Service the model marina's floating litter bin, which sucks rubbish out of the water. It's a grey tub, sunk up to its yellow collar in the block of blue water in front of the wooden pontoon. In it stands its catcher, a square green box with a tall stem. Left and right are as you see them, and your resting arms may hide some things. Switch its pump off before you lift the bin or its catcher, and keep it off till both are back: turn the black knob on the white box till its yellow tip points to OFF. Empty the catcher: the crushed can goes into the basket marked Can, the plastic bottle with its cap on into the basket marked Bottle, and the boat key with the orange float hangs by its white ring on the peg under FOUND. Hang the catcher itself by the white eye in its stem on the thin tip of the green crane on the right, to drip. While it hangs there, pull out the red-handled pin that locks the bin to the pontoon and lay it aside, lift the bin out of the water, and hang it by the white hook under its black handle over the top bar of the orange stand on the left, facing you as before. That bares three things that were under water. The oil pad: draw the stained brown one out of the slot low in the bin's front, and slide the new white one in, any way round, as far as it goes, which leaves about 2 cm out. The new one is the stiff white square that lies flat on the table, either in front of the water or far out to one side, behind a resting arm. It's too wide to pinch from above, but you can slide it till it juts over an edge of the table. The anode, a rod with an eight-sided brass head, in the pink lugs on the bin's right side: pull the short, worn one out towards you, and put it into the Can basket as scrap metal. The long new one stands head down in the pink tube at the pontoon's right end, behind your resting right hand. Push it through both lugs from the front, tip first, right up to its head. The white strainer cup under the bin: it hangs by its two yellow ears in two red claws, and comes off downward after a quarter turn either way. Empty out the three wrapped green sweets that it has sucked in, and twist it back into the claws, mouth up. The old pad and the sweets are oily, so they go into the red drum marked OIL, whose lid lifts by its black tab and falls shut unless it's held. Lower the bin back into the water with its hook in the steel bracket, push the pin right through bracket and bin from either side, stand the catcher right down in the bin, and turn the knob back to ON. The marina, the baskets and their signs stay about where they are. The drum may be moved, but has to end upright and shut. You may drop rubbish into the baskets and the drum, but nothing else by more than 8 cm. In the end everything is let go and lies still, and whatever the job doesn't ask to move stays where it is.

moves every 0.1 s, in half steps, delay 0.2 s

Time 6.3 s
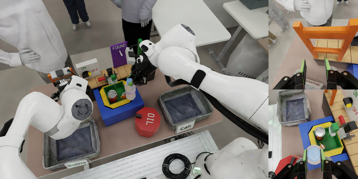C560 R494665349440579490484501599031e613616269 L409671346444564553577516561042e429618194

R426516432502508492490 L417492436484494489500
R413514441502506494490 L419490436489498486500
R411514449502504494490 L418490438490502485500
R408512450502504494490 L418492438494508479500
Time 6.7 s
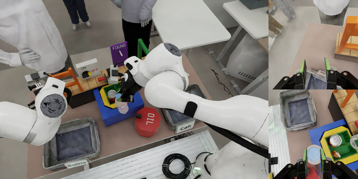C560 R481668334444582493489501599031e613616266 L393670334446572544575518564042e427619187

R409512448502504494490 L418494438497512476500
R409510448502502494490 L420492439499514477500
R406510450502502494490 L422492440499512477500
R406510451502504494490 L443494458499508483500
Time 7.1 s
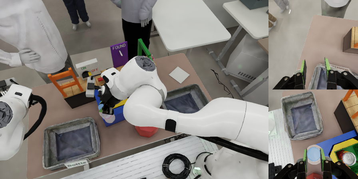C560 R459671320447585495491500600031e601618273 L372667319461581543581507558042e422623176

R406510450502504492490 L464494473500506487500
R408512446502504492490 L490498491499504496500
R407512448500504494490 L497500497
R412530453501504490490 L504500499
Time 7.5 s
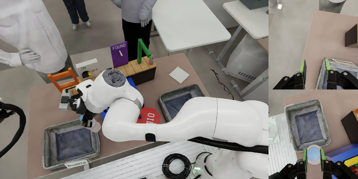C560 R442673310451587496492500600031e589621280 L363666313471585545583500555042e418625170

R416546459502502486490
R433572474503502482490
R450588485502502478490
R470598497503502476490
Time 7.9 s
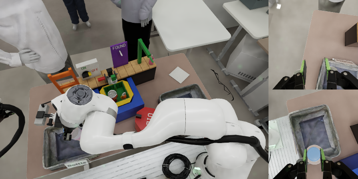C560 R422685298460592497494501600031e569633286 L363666313471585545584500554042e417625170

R473598498503500476490
R483572501503500484490
R487546502503500490490
R498512501
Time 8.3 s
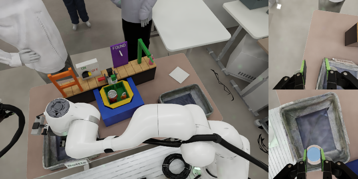C560 R417706298476597497494501600031e555646288 L363666313471585545584500555042e417625170

hold
hold
hold
hold
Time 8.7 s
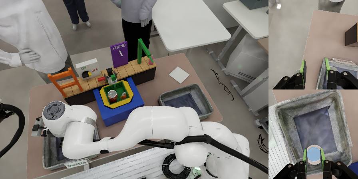C560 R417707298477597498494501600031e552650288 L363666313471585545584500555042e417625170

hold
hold
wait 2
R500498500500500500516
R500498500500500500516
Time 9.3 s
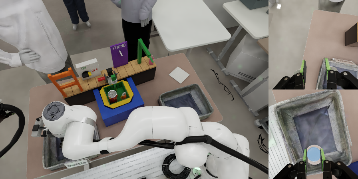C560 R417707298477597499494500600031e552650287 L363666313471585545584500555042e417625170

R500500500500500500516
R500502500500500500509
R506474502
R512446501
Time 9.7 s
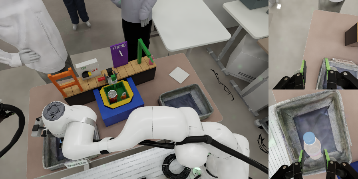C560 R417707298477597499494500600047e552649287 L363666313471585545584500555042e417625170

R536434519502522501500
R554446535503542503500
R564476552507556506509
R565494557508564509509
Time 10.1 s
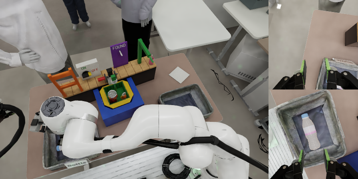C560 R423695303476597505511498599047e558642286 L363666313471585545584500555042e417625170

R564504558510566509514
R564500558510564509506
R569494562510562509510
R574494568509562511505
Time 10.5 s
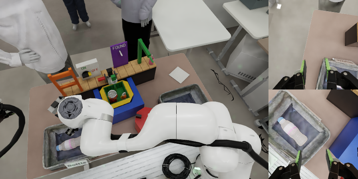C560 R435694314476595520553495585060e570631283 L363666313471585545584500555042e417625170

R575496570509550511508
R577496571509540511500
R577496571509526511500
R575496570512514510500
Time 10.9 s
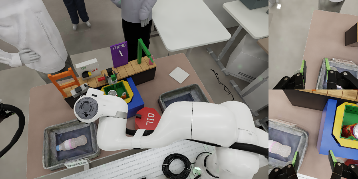C560 R453692331481591537586497551071e583624280 L363666313471585545584500555042e417625170

R576496568509504511500
R576494568509498511500
R558496552508498509500
R537500532505498504500
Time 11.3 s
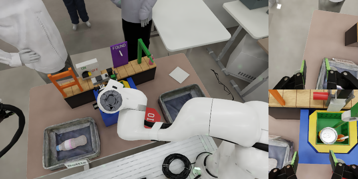C560 R470690347477586545589500546071e594619278 L363666313471585545584500555042e417625170

R508502507
R501500504
hold
hold
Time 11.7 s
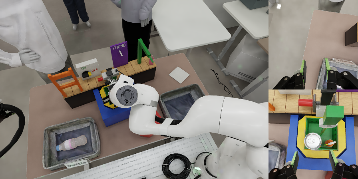C560 R475690351475585547588500547071e599618277 L363666313471585545584500555042e417625170

hold
R490520507
R483538516
R479544523
R487524517
R493514510
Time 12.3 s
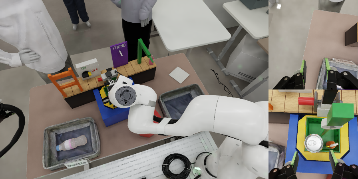C560 R473695353475585546588500547071e597619278 L363666313471585545584500555042e417625170

R495514509
R492520512
R495516511
R495510509
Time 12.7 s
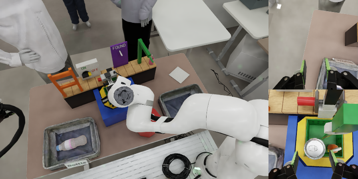C560 R471700356475585546588500547071e594620280 L363666313471585545584500555042e417625170

R496510507
R495512509
R495510509
R496506507
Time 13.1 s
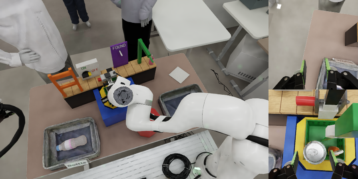C560 R470703357475585546588500547071e592620281 L363666313471585545584500555042e417625170

R497502503502500501460
R498500501502500501460
R500500500500502500460
R500500500500502500460
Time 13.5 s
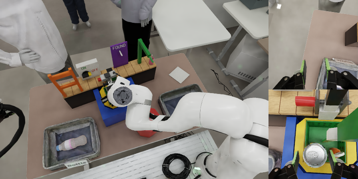C560 R470703358475585547588500547058e592621282 L363666313471585545584500555042e417625170

R500500500500500500460
R500500500500500500460
R500500500500500500460
R496486499501500496490
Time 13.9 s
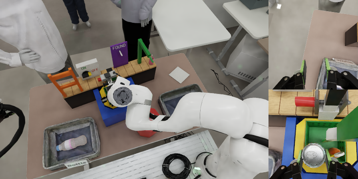C560 R470703358475585547588500547052e592621282 L363666313471585545584500555042e417625170

R495472496504500493490
R491446495505500489490
R491434495505500489490
R492420498503502490490
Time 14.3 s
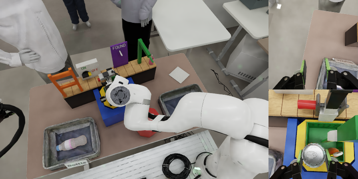C560 R469697357478585549588496547052e591621281 L363666313471585545584500555042e417625170

R495416496502502494490
R525424485484494489490
R557436471468486482490
R580440461456482479490
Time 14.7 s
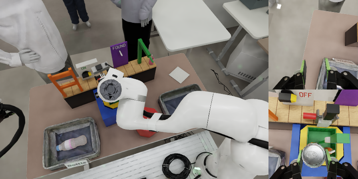C560 R469681356484586547587490548052e592620280 L363666313471585545584500555042e417625170

R583444460454482478490
R590466464456486481490
R597476476461488482490
R601500488472492488490
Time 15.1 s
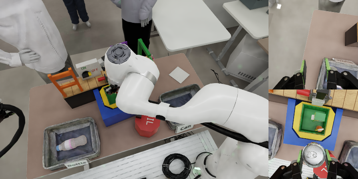C560 R488669347494599515579495561052e597619279 L363666313471585545584500555042e417625170

R602514494479498492490
R598534506490502497490
R597544512496506501490
R592552514501506502490
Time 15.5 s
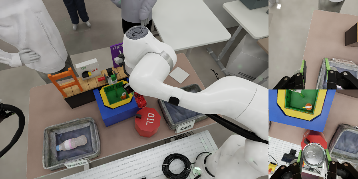C560 R510672347501600499578500563052e605617277 L363666313471585545584500555042e417625170

R593554517501506502490
R590552520502508501490
R592552521502508501490
R590552520504508501490
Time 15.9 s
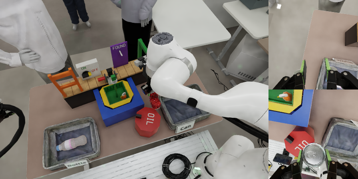C560 R530682351500600499582500558052e618616270 L363666313471585545584500555042e417625170

R592552519504508501490
R592552519502506501490
R592552521501506502490
R591552523503508503490
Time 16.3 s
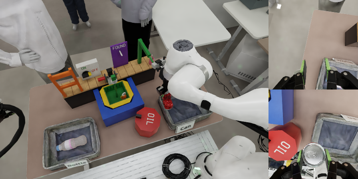C560 R550693355500600500585500553052e627618263 L363666313471585545584500555042e417625170

R592550521504508501490
R591550518502508501490
R590550520502508501490
R591552523502506501490
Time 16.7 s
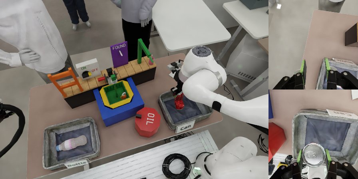C560 R569704359499600501588501547052e633619257 L363666313471585545584500555042e417625170

R592552521502506501490
R568538516502506501490
R545524511
R514508502
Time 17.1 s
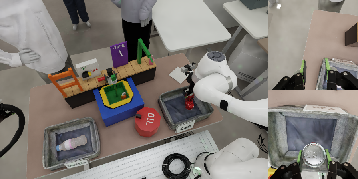C560 R586714363498600502590501543052e635620255 L363666313471585545584500555042e417625170

R506502502
hold
hold
hold
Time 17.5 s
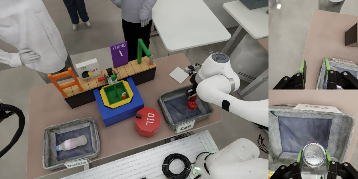C560 R589716364498600503591501542052e635620254 L363666313471585545584500555042e417625170

hold
R500500500500500500519
R500498500500500500519
R500500500500500500519
R500500500500500500512
R501472498
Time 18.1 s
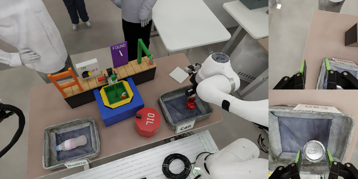C560 R590715364498600503591501542067e635621254 L363666313471585545584500555042e417625170

R501444496
R464432494504502501500
R426446491507506504500
R393480489509506505490
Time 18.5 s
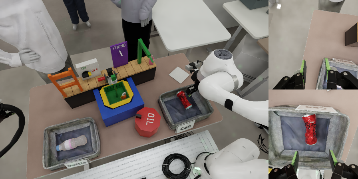C560 R588706364497600505591500542070e636621253 L363666313471585545584500555042e417625170

R392496493509506505490
R389502494509506505486
R387500494511506505495
R390496493513502506491
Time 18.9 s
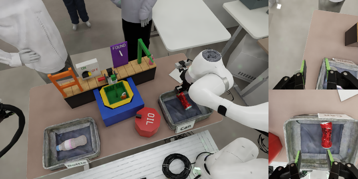C560 R565703362495599512592500538059e633620253 L363666313471585545584500555042e417625170

R392498493515500506500
R389498494516498511492
R387498496519494512500
R389500494523488515500
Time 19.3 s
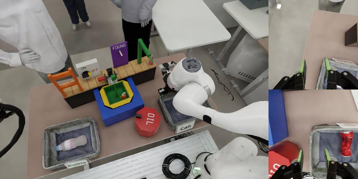C560 R541701360489597523592501539049e628618257 L363666313471585545584500555042e417625170

R389500494527484516500
R391500495528478517500
R390500497532476518500
R388500496532474520500
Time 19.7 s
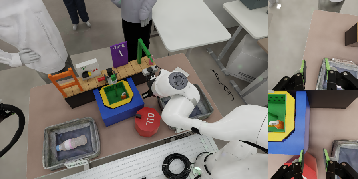C560 R516700359474588539586503551046e621617260 L363666313471585545584500555042e417625170

R390502497533474522500
R420500502525482516500
R448502501516488511500
R479496502507496504500
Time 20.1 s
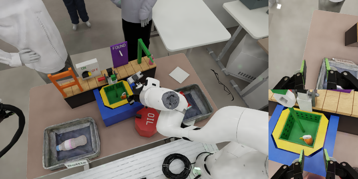C560 R494700357454573550574501567046e614616264 L363666313471585545584500555042e417625170

R494498500
hold
hold
hold
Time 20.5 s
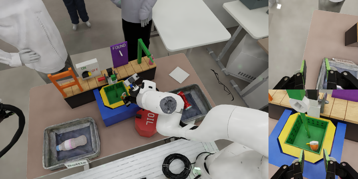C560 R492700357451571551573500568046e609617266 L363666313471585545584500555042e417625170

hold
R490516512
R479528521
R474532524
R480524519
R486514511
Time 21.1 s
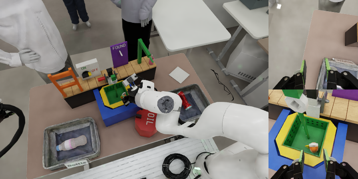C560 R489704361452571551573501568046e606617270 L363666313471585545584500555042e417625170

R487514509
R488512511
R489512509
R490510505
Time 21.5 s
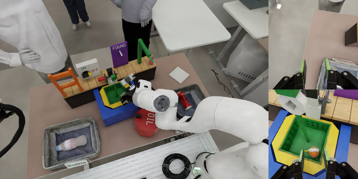C560 R487707363452571552573500568046e603617275 L363666313471585545584500555042e417625170

R490510505
R494506507
R494504505
R496504501
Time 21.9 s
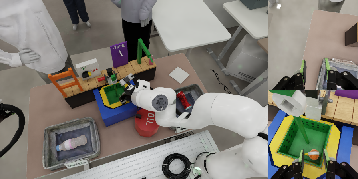C560 R485709364452571552573500568046e601618278 L363666313471585545584500555042e417625170

R496504501500500500460
R498504501500500500460
R498502501500500500460
R500504500500500500467
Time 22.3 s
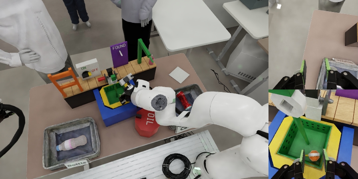C560 R485709365452571552573500568033e601618279 L363666313471585545584500555042e417625170

R500504500500500500474
R500504500500500500475
R500504500498500499475
R500504500
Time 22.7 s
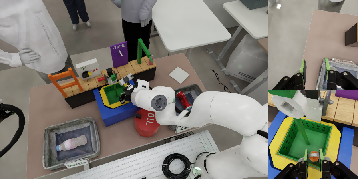C560 R485709364451570552573500568026e601618279 L363666313471585545584500555042e417625170

R500504500
R501504498
R501504498
R501504498
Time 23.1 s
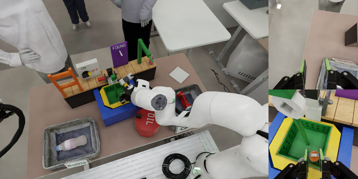C560 R485709365452571552573500568026e601618278 L363666313471585545584500555042e417625170

R501504498
R501504498
R501504498
R501504498
R501504498
R501484498
R501462498
R500430500
R500414500
R500414500
R501416502
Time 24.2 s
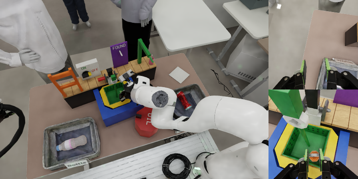C560 R485697364452571551573501568026e604617272 L363666313471585545584500555042e417625170

R521420521500518500490
R541422537500534500490
R538432561501538498490
R524442574500536500490
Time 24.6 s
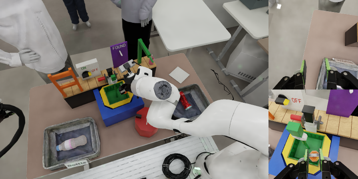C560 R488683367456571555579502561026e608617267 L363666313471585545584500555042e417625170

R497462595501524498490
R477474600502514499490
R462486599500508500490
R465484598502506501490
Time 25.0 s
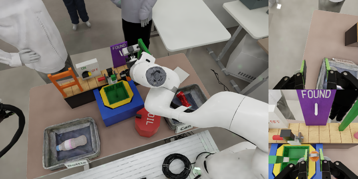C560 R492673386470572562591501542026e604618274 L363666313471585545584500555042e417625170

R473484571
R481486549502504501490
R492488519
R498490508
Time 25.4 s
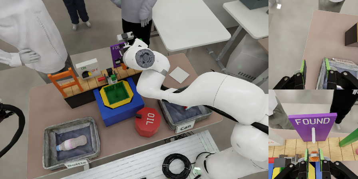C560 R486672401472572563592501540026e598620288 L363666313471585545584500555042e417625170

R499494502
R501492502
R501490502
R501492502
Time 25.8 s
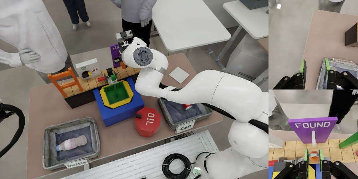C560 R486672402473572563592501539026e597621289 L363666313471585545584500555042e417625170

R501492502
R501492502
R501492504
R501492504
R501492504
R499492502
R499492502
R501494502
R501496502
R501496502
R499496502
R499496502
R499496502
R499496502
R499496502
R499496502
hold
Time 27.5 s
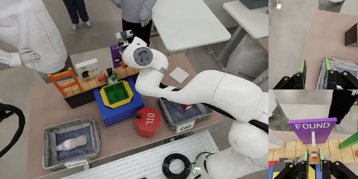C560 R486671402472572564592501539026e597621289 L363666313471585545584500555042e417625170

hold
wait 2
R495500511499500504490
R489500524497500510490
R490500520498498508490
